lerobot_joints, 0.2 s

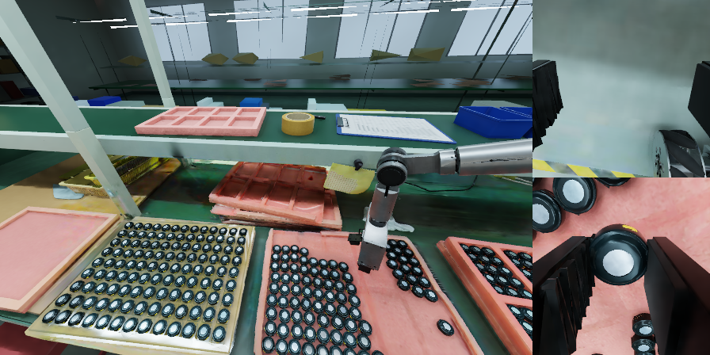R joints 63 58 -41 -76 115 73 -1, 654 -271 83, -5 -9 -99, 86 -50 0, 28. L joints 69 101 -102 -80 13 44 -19, 405 450 -331, 23 1 -97, 1 -100 -1, 72. Base. Camera 367 -1 585, 82 2 -57, 1 -100 -2
{"right_j1.pos": 63.1, "right_j2.pos": 57.7, "right_j3.pos": -41.1, "right_j4.pos": -76.2, "right_j5.pos": 115.0, "right_j6.pos": 73.1, "right_j7.pos": -1.5, "right_grip.pos": 38, "left_j1.pos": 68.6, "left_j2.pos": 100.9, "left_j3.pos": -101.9, "left_j4.pos": -79.7, "left_j5.pos": 12.8, "left_j6.pos": 44.1, "left_j7.pos": -18.6, "left_grip.pos": 100, "forward.pos": 0.0, "left.pos": 0.0, "turn_left.pos": 0.0}

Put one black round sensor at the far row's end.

{"right_j1.pos": 59.8, "right_j2.pos": 63.4, "right_j3.pos": -37.6, "right_j4.pos": -69.1, "right_j5.pos": 113.5, "right_j6.pos": 75.0, "right_j7.pos": -20.6, "right_grip.pos": 33, "left_j1.pos": 68.6, "left_j2.pos": 100.9, "left_j3.pos": -101.9, "left_j4.pos": -79.7, "left_j5.pos": 12.8, "left_j6.pos": 44.1, "left_j7.pos": -18.6, "left_grip.pos": 100, "forward.pos": 0.0, "left.pos": 0.0, "turn_left.pos": 0.0}
